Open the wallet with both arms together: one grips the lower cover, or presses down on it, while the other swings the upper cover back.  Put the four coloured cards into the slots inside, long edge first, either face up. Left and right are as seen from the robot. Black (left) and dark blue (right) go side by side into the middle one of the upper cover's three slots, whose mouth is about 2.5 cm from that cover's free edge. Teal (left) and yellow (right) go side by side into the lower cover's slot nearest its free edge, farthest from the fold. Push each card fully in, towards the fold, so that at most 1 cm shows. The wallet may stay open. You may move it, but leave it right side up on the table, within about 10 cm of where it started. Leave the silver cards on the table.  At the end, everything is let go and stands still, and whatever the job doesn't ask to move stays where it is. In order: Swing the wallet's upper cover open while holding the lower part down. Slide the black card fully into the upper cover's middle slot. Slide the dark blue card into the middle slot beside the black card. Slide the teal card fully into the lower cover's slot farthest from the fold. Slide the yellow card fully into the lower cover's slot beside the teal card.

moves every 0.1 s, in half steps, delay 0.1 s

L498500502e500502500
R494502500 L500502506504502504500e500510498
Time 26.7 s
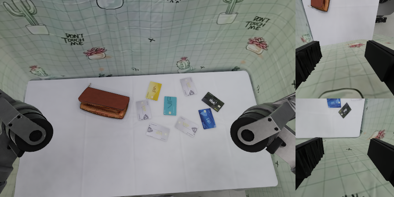C567 R602619310497596528493472596072e557598280 L396618299500600498502498400072e432600281

R496502500 L495504514507504512500e500524498
L493508522509506516500e496532496
R496502500 L493510528511510521500e494542494
R496502500 L494512532511514525500e492550492
L500514536511516529500e493556488
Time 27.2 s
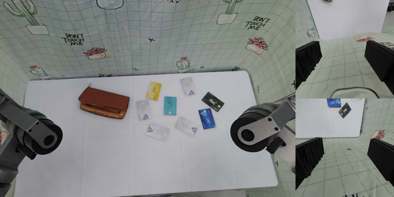C567 R602619310497596528493472596072e557598280 L393620306483598507495506400072e430609280

L510518541510520531500e491562484
L524524541510528531500e489566479
L538532538507532530500e489570475
L554542535503536530500e489568471
L571556528499542530500e490570465
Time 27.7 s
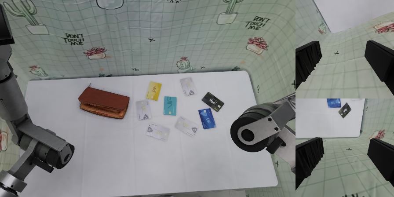C567 R602619310497596528493472596072e557598280 L400628317460589523467509406072e427626274

L583572514495544528500e492570462
L594588499489546523500e492566458
L599600481483546519500e492562456
L598610461479546517500e494558452
L595616443477544515500e494554450
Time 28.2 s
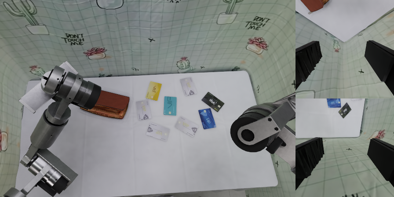C567 R602619310497596528493472596072e557598280 L425653316454583532431489428072e424643263

L586616428475540513500e494548452
L574610420473536513500e496542454
L562600415473532511500e498536458
L548586416478528507500e496530462
L536566428482522505500e497522470
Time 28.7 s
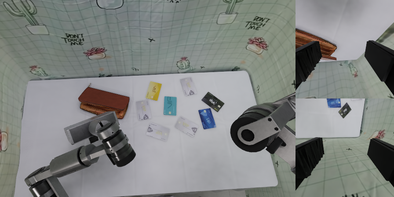C567 R602619310497596528493472596072e557598280 L443682295455585527415468458072e423654252

L525546445486514505500e501514478
L516522469492508502500e503506488
L509506488e502502496
L504498498
L504496500
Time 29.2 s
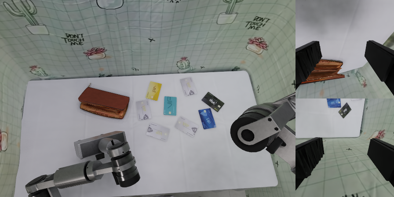C567 R602619310497596528493472596072e557598280 L446689288455586524413464466072e422657248

L504496500
L504494500
L504494500
L504498500
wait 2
L502498500e500498502
L504496504504500500500e500498504
L509492510510498498500e500496506
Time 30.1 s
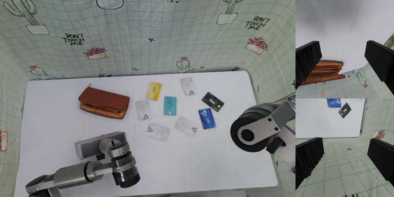C567 R602619310497596528493472596072e557598280 L447689287455586524413464467072e422657248

L515488515514496495500e502492510
L519484519516496495500e501490512
L523480521520496493500e501488516
L529478523524494491500e501486518
L531476526527494489500e501482520
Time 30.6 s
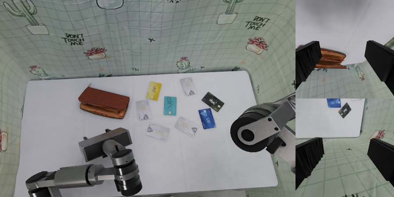C567 R602619310497596528493472596072e557598280 L453685292459583538413477457072e423654252

L535474528527494487500e501480522
L537472526529494485500e503478524
L541470524531494484500e501476524
L543470524531494482500e503474526
L543470522531496480500e501472526
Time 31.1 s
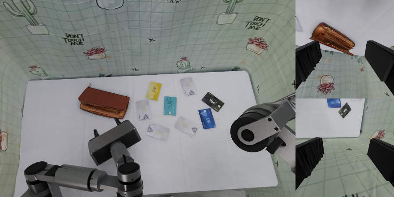C567 R602619310497596528493472596072e557598280 L464677299469575558415505448072e423649258

L543472518529496479500e501472526
L543476514527496477500e503470526
L543478512527498475500e501470526
L542482510525498475500e501468526
L538486508523498473500e501466526
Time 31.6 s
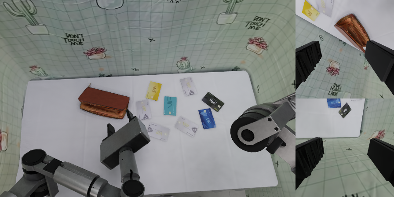C567 R602619310497596528493472596072e557598280 L476671303483563576422539450072e424641265

L534490506521500473500e499466524
L530496503519500475500e501466522
L524502501515500475500e501466522
L520506501513500475500e499466522
L514510503511498475500e501466520
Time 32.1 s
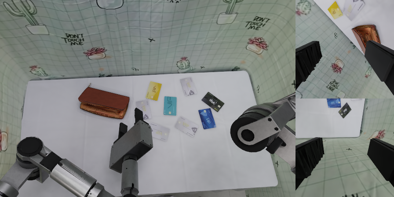C567 R602619310497596528493472596072e557598280 L485671304497552585437566458072e423632271

L506514502509498476500e499466518
L500518504507498478500e499466518
L496522506505498480500e499466516
L490522505503496480500e497468516
L484522507501496482500e497468514
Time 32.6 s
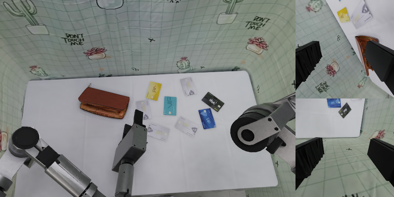C567 R602619310497596528493472596072e557598280 L485676304506547588456581461072e423623275

L478524509501496484500e495470514
L473524511499494484500e495472512
L471524511499492486500e498474510
L469522512499492486500e498476508
L469520510499492488500e496478508
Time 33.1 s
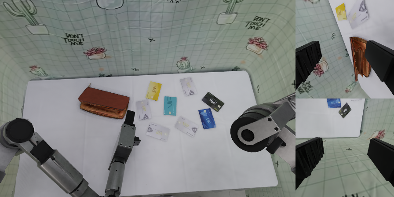C567 R602619310497596528493472596072e557598280 L479683306509547588472586457072e422616278

L467518512498492490500e498480508
L471516511498492490500e498480506
L471512511498492492500e498484506
L476512509498494494500e496486504
L480508509500496496500e498490504
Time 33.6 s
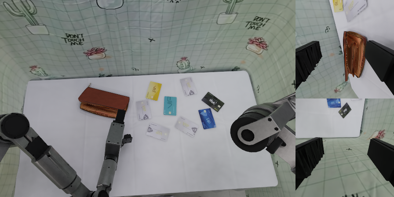C567 R602619310497596528493472596072e557598280 L471688309507548588483587454072e422612280

L486504505500496498500e498492502
L492502504e500496502
Le498496502
hold
hold
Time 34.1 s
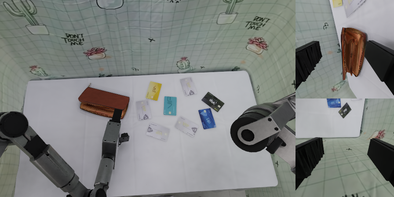C567 R602619310497596528493472596072e557598280 L469688309506548588484587454072e421611280

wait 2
L498506510500500498495
L495510522500500498495
L493510526500500500493
L495508526500500500495
L495508526500500500493e474508503
L495508526500500500495e472512503
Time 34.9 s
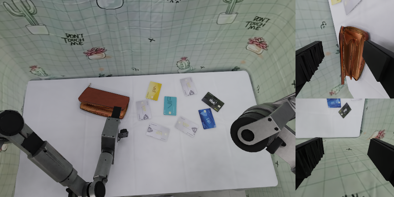C567 R602619310497596528493472596072e557598280 L469690316507548588485587454060e419610281

L497512524500500500493
L501512524500500500495
L501512524500500500493
L501512524500500500495
L501508516500500500493
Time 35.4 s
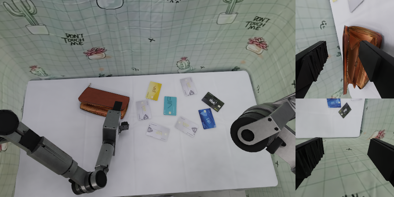C567 R602619310497596528493472596072e557598280 L469694322507548587486587453050e416611281

L500502506500500500495
L500500502500500500493
L500500500500500500495
L500500500500500500493
L500502500500500500495
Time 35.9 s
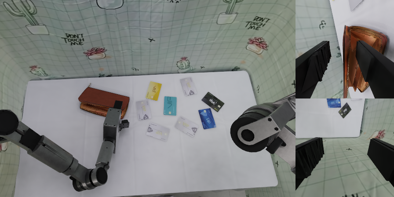C567 R602619310497596528493472596072e557598280 L469694323507548587486587453038e415611281

L500500500500500500493
L500500500500500500495
L500500500500500500493
L500500500500500500495
L500500500500500500493
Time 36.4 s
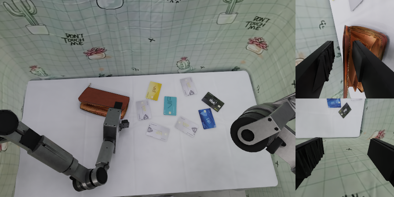C567 R602619310497596528493472596072e557598280 L469694323507548587486587453028e415611281

L500500500500500500495
L500500500500500500493
L500500500500500500495
L500500500500500500493
L500500500500500500495
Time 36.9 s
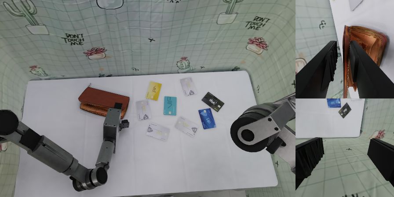C567 R602619310497596528493472596072e557598280 L469694323507548587486587453015e415611281

L500500500500500500494
L500500500500500500495
L500500500500500500495
L500500500500500500495
hold
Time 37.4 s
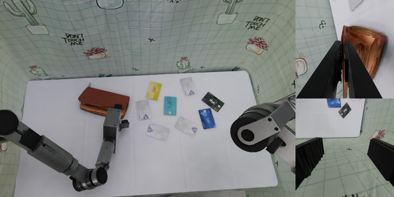C567 R602619310497596528493472596072e557598280 L469694323508549587486587453003e416611281

hold
hold
L502500498500486500500
L502500496500472502500
L508502494500472502500e545528482
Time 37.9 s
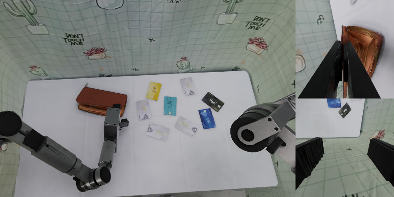C567 R602619310497596528493472596072e557598280 L468694323497548588490587452003e420613280

L508500496500472500500e543526480
L506502494498470498500
L506502494500472500500
L506502496500472500500
L506500496498470500500
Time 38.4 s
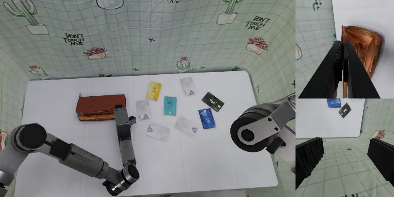C567 R602619310497596528493472596072e557598280 L469695322473548583504587451003e433619274

L506500494498470500500
L506502494500472500500
L506502494500472502500
L506500494500470500500
L504500496500484500526
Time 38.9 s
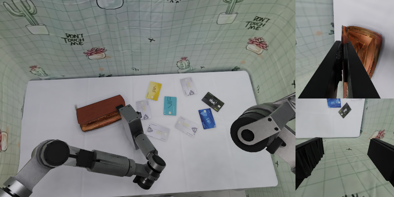C567 R602619310497596528493472596072e557598280 L470695322450548572518587454003e444622266

L502500498500498500526
L500500500500500500506
hold
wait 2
L504498494
L508494490
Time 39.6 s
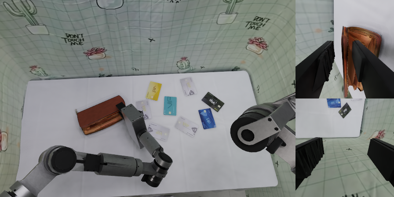C567 R602619310497596528493472596072e557598280 L470694321449548571518587454029e448623263

L508492490
L508494490
L508494490
L506494492
L506496494
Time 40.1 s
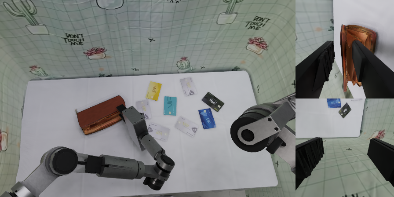C567 R602619310497596528493472596072e557598280 L472693319448548571518587454029e449623263

L506496494
L504496494
L504496496
L504496496
L504496496
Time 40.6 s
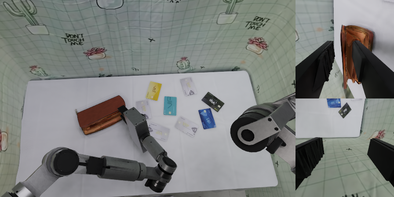C567 R602619310497596528493472596072e557598280 L473692317448548571518587454029e450623262

L504498496
L502498496
L502498496
L502498498
L502498498
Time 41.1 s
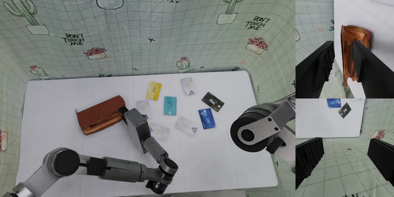C567 R602619310497596528493472596072e557598280 L474691316448548571518587454029e450623262

L502496496
L504496496
L504498498
L502498496
L502498496
L502498498
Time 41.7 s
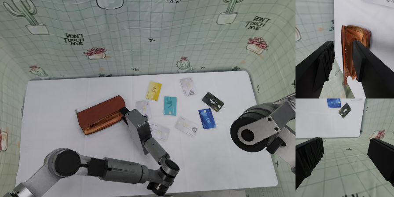C567 R602619310497596528493472596072e557598280 L475691315448548571518587454029e450623262

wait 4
L500504494498500498500e496502504
L499516480492500496500e486510505
L498528462482502495500e476520509
L497536448474502493500e465528510
L497534440471500489500e457536510
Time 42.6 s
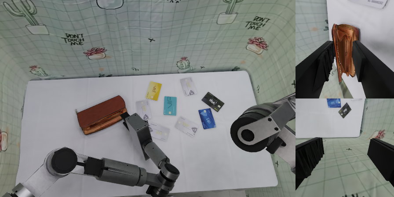C567 R602619310497596528493472596072e557598280 L476695308452558565521580444029e446626263

L495528438471498485500e448542507
L491520441471496481500e440548505
L484508451471494477500e434550503
L480496465475490475500e430550499
L471488481481486475500e434548493
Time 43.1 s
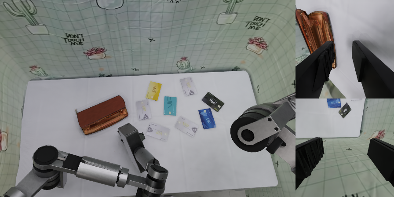C567 R602619310497596528493472596072e557598280 L473698295462579548535560428029e432636264

L462484490485486475500e434546489
L456482498489484477500e441540487
L456484504493484484500e453532486
L464488504495488488500e465522488
L478494503496492492500e478514493
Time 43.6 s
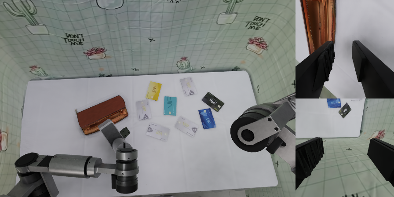C567 R602619310497596528493472596072e557598280 L462693294474590533556543429029e417647261

L492498502e492504498
hold
hold
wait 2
R502500506502496496500e502506500
R507500526507486486500e506522502
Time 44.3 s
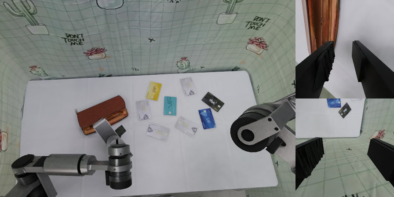C567 R602619310497596528493471596072e557599280 L461692294474591533557542429029e415648261

R508500548511472475500e510544502
R501502566514458463500e516564501
R484506577514444457500e520580497
R462516580512434453500e522586491
R436532575508428452500e525592485
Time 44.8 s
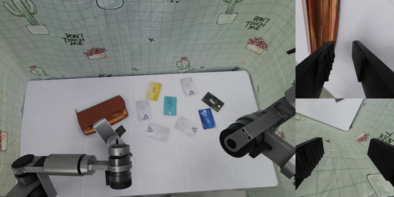C567 R598620329514589544442471576072e562615279 L461692294474591533557542429029e415648261

R411552562502422454500e527592479
R400568541496422460500e527584475
R395580519492428468500e525574473
R404580501489438473500e521562473
R424568492491452482500e515546477
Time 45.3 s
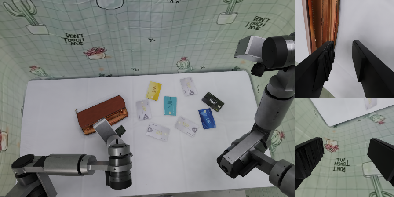C567 R574635339510585551403498523072e567634274 L461692294474591533557542429029e415648261

R456544490495472490500e509526486
R486518493496490496500e504510494
hold
hold
hold
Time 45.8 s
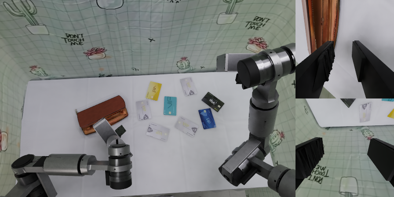C567 R566642338507586550400505504072e570641271 L461692294474591533557542429029e415648261

hold
R498500504502498498500e502502500
R493502516506490492500e506508498
R485506527509478486500e510514495
R474510535513468481500e516520493
R464512542517460473500e523526489
R452520544520450467500e527530487
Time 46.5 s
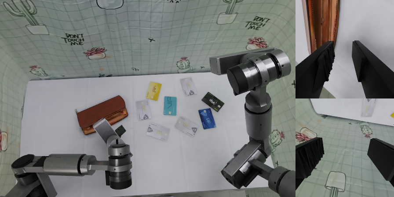C567 R560643347506579561404522482072e573645269 L461692294474591533557542429029e415648261

R436526541520444465500e529534483
R420536532520438461500e531536482
R407544519522432459500e535538478
R396556503522430459500e537540474
R385566482522428459500e537538472
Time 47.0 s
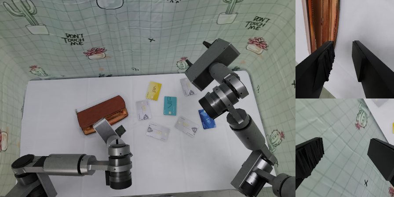C567 R539651355492565576440557444072e580653265 L461692294474591533557542429029e415648261

R380576462522428461500e538536468
R379582442520428465500e538534468
R384584422520430469500e536532466
R392584409519434473500e536530466
R403584397517438479500e534526466
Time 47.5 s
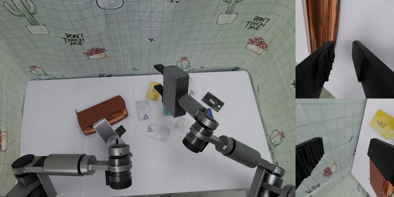C567 R502672338456555571513582444072e591663255 L461692294474591533557542429029e415648261

R421574396515446485500e530522467
R437564401511454489500e525518473
R452550416508462492500e519514479
R467534436508474494500e515510483
R484520463504486496500e506506490
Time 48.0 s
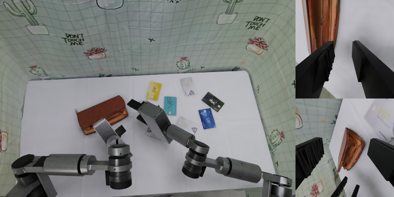C567 R484687314435554554541584465072e597667249 L461692294474591533557542429029e415648261

R495508486e502502496
hold
hold
hold
hold
R500500500500500500460 L500500500500500500471
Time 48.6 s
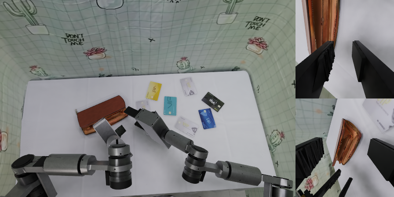C567 R483688311434554552543584467072e598668248 L461692294474591533557542429029e415648261

R500500500500500500460 L500500500500500500471
R500500500500500500460
R500500500500500500464
R500500500500500500489
hold
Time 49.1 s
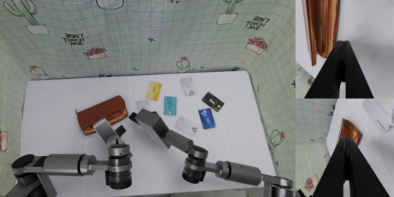C567 R483688311434554552543584467000e597668248 L461692294474591533557542429000e415648261

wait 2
R494506506 L494508508
R485512511 L489516513
R485514513 L487518515
R485510513e497488526 L485518517
R485512511e499486528 L485516517
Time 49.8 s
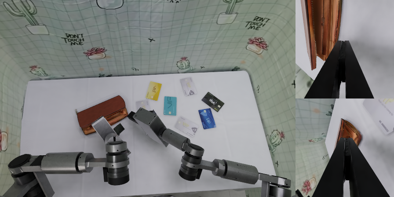C567 R481691314435554553542584466000e596667249 L459695297475591532558541429000e412648261

R487512513 L485516515
R489510511 L487514511500500502500
R487512511 L489514513
R485514511 L489516517
R485516513e495486524 L487516517
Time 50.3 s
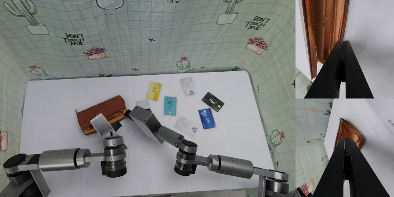C567 R477695317434554552543584467000e593665254 L456700301474591532557541429000e409648261

R483516513e495484528 L487516517
R485516515 L487518519
R485512513 L487516515
R494506506 L487516513
L489518515
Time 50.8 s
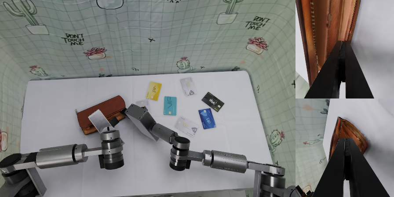C567 R473699320434555552543584467000e591662257 L453704306474591532557541429000e406648262

Re507492516 L487520515
Re507490518 L489518513
R491500512 L491518512
R500500500 L500500500500500500500
R500500500 L500500500
